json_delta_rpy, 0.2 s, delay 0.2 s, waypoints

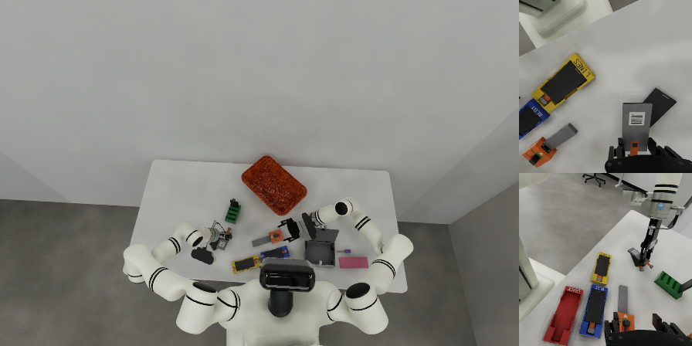R 319 -39 146, -5 65 -76, 89 37 26, 55. L 336 223 54, 29 -26 -92, 37 92 -14, 40. Camera -90 48 1405, 48 1 -87, 0 -100 -1

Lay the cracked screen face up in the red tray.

{"right": {"position": {"x": -40.1, "y": 19.9, "z": 30.0}, "rotation": {"roll": 27.5, "pitch": -16.6, "yaw": -1.4}, "grip": 0.88}, "left": {"position": {"x": -19.8, "y": -50.1, "z": 50.0}, "rotation": {"roll": -24.3, "pitch": 12.6, "yaw": 8.1}, "grip": 0.47}}
